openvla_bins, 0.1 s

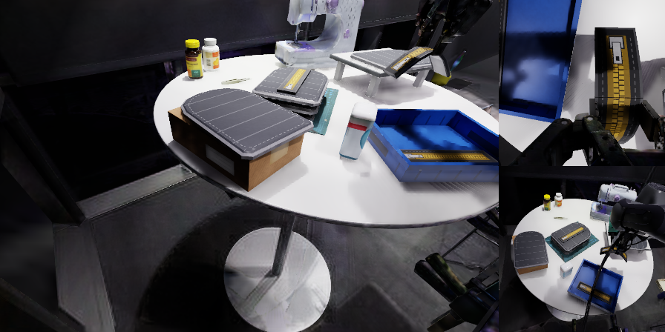R 391 -258 521, -6 77 63, -22 -63 75, 43. Camera 273, 4 -78 -63

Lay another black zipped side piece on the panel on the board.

131 119 135 129 126 126 8
